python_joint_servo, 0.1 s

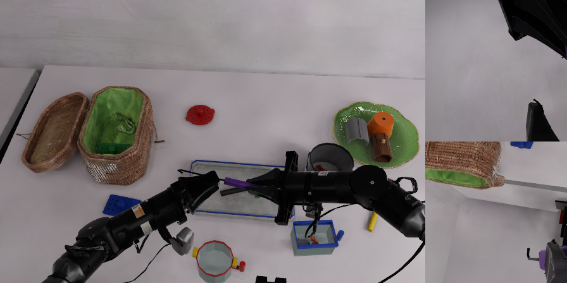R joints 33 72 -53 65 39 87, 219 1 265, 24 86 -45, -97 16 -20, 10. L joints -18 49 -21 58 -46 51, 204 83 293, 55 -84 5, 20 6 -98, 33. Camera -217 56 957, 62 4 -78, 6 -100 0
right.servo_j([0.571, 1.258, -0.923, 1.140, 0.685, 1.510])
right.gripper.move(0.010)
left.servo_j([-0.312, 0.862, -0.363, 1.006, -0.795, 0.894])
left.gripper.move(0.033)

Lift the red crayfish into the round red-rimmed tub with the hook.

right.servo_j([0.519, 1.241, -0.938, 1.068, 0.710, 1.410])
right.gripper.move(0.000)
left.servo_j([-0.340, 0.839, -0.465, 0.970, -0.711, 0.806])
